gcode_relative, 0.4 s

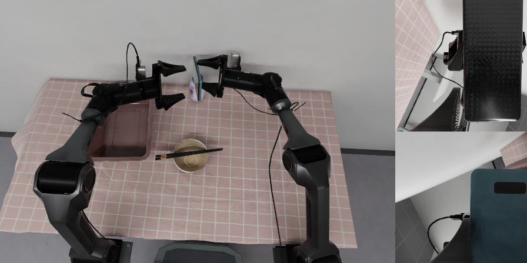R 534 31 228, 22 97 -9, -39 0 -92, 73. L 472 90 262, 38 -91 -18, 38 -2 93, 91. Camera 48 36 877, 40 0 -92, 3 -100 2

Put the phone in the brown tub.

T1 G91 G1 X0.0 Y-0.2 Z0.3 A0.0 B0.0 C0.0 S54.7
T2 G91 G1 X2.5 Y-5.6 Z-1.5 A0.1 B0.0 C-0.1 S92.4
